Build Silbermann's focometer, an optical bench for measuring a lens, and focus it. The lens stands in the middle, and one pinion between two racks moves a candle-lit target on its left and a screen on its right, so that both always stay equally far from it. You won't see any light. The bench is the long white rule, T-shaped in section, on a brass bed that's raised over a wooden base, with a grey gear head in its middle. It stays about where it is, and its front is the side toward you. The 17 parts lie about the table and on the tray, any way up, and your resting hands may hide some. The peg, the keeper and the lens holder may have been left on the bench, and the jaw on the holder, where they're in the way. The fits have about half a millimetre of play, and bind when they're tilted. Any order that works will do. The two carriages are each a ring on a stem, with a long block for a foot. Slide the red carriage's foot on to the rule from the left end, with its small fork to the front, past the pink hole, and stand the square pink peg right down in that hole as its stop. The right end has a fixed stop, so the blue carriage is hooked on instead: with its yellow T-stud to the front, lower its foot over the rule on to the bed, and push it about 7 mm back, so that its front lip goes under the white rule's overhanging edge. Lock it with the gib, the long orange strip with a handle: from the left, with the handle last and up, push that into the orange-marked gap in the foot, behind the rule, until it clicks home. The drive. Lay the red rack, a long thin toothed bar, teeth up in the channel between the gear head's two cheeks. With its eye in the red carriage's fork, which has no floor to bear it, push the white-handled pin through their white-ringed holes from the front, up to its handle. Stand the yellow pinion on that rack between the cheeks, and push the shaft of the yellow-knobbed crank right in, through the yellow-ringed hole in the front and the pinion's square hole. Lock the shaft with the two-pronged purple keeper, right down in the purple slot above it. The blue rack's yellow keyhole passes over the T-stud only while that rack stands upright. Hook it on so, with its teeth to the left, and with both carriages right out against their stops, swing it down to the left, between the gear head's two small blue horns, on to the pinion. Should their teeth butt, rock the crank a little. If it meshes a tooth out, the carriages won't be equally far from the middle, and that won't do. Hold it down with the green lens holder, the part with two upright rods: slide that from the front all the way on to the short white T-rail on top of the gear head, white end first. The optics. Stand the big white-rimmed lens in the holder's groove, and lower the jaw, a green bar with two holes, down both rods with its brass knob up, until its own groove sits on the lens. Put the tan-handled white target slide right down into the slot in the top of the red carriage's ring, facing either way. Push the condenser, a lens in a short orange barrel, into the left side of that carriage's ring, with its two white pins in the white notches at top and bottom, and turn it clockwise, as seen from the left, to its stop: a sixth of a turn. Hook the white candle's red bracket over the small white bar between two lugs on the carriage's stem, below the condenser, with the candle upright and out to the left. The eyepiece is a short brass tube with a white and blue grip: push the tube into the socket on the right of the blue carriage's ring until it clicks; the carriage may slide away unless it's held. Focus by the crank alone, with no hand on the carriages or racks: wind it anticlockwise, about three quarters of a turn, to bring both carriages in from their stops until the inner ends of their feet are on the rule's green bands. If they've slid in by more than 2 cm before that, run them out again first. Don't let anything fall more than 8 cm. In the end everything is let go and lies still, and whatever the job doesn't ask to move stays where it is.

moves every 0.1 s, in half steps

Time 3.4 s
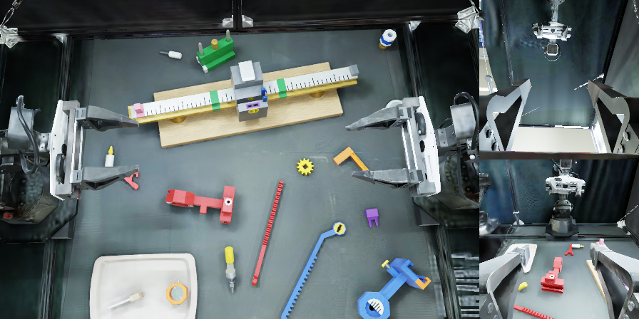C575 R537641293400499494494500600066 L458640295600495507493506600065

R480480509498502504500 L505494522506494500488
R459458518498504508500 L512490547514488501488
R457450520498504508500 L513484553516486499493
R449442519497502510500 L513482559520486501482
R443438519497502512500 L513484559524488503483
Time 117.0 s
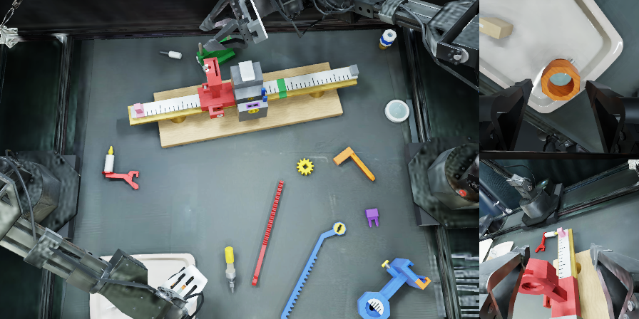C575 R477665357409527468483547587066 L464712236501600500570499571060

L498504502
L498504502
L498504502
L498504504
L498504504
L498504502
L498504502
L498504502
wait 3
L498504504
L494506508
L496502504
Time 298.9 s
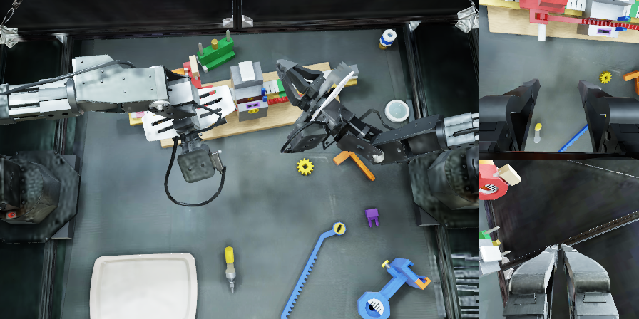C575 R513650339428495569533409527001 L480666313523597512593475527043

R537404520474518533500 L499382442496490466500
R525430515479512523500 L493394448494492468500
R513454513483510513500 L488406455493492472500
R503468510486508507500 L488418461493492476500
R483498513490506492500 L486420461493492478500
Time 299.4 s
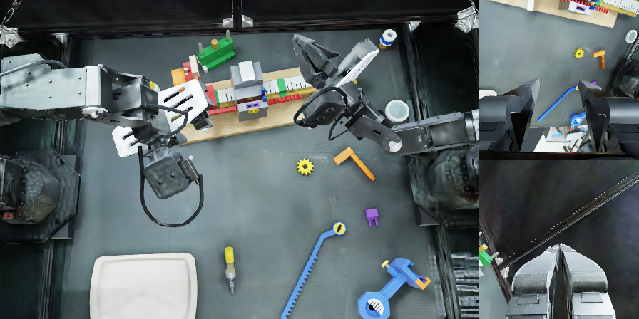C575 R518639342436497577546418535000 L478646303541591510584458535043

R465526514493506480500 L482420457491494478500
R467528512495504482500 L487440471495496482500
R459538512495502476500 L491458480497498486500
R449548511498502470500 L493470486497496490500
R455542510497500476500 L497476488496498492500
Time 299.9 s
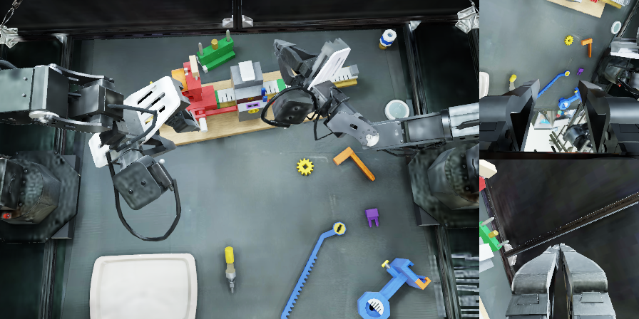C575 R510647344438511578531412537000 L476636297550586508578451539043

R454544508497500476500 L498484492
R449550509497498472500 L500490496
R454546508497498476500 L500494498
R454548508495496476500 L502492498
R452556508495496474500 L502496498
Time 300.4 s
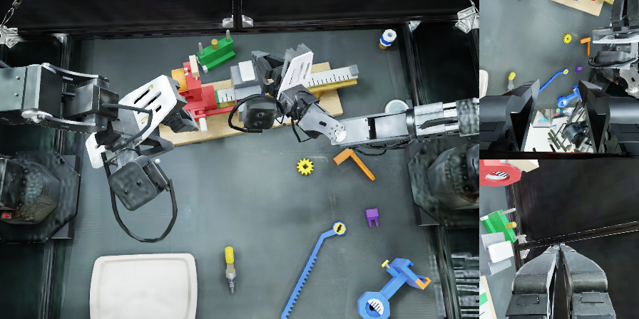C575 R501658345441525576511409539000 L475635297551586508578450539043

R454556506497496474500 L500494496
R452556504497494476500 L500496496
R450562503495492474500 L502494496
R450562503495492476500 L500496496
R452564504493492478500 L500496498
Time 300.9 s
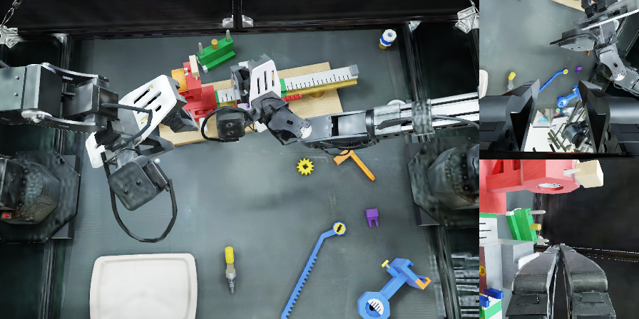C575 R491673345444540573489409541000 L475635297551586508577450539043

R452566502493490478500 L502496496
R454564502493490478500 L502496498
R468542502497494486500 L502496498
R472532503497494490500 L502496498
R472530503496494492500 L502496498
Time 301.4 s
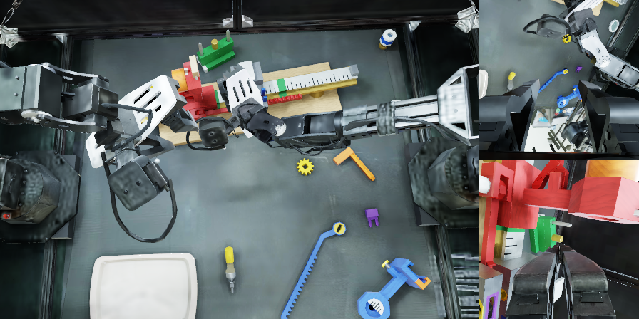C575 R484686345446550568473414543000 L475635297551586508577450539043

R474530503496494492500 L502496498
R476522503496494494500 L500496498
R480518503498496494500 L502498498
R482510503 L500498498
R484508503498496498500
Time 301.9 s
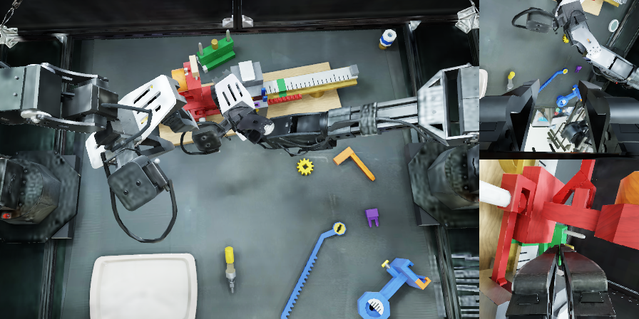C575 R481692345448555565466416543000 L475635297551586508577450539043

R486506501
R486504503498496498500
R486506503
R486504503498498498500
R488498503
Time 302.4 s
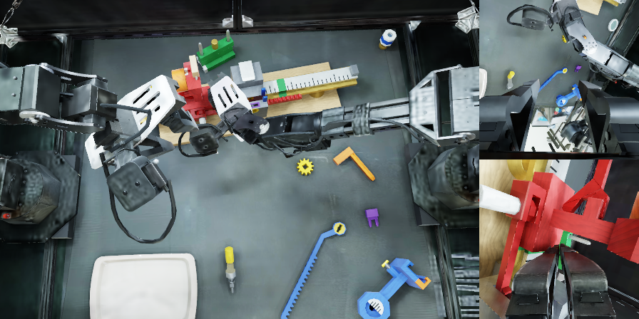C575 R479695345449557564462418543000 L475634297552585508577450539043

R492494504
R494490504
R494492504
R492488504
R492490504
R494490504
R494490504
R494490504
R494490504
R488488507
R482486509502500506500
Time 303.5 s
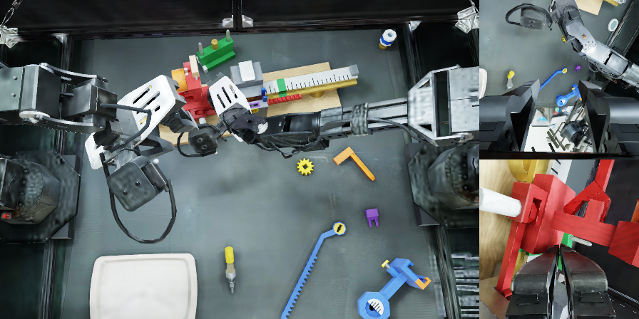C575 R479695345449557564462418543000 L475634297552585508577450539043

R484488507
R484490501
R482490497500498504500
R478492493
R480494491
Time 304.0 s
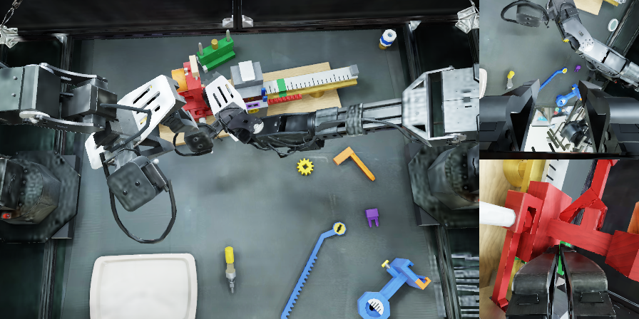C575 R477696345448557564463418543000 L475634297552585508577450539043

R478492493
R476492491
R477490489
R477490489
R473488487
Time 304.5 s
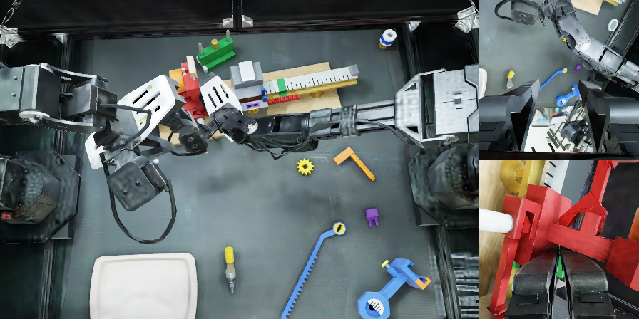C575 R474696345449557565464418543000 L475634297552585508577450539043

R475488487
R475490487500496502500
R473490485
R475490487
R475490487
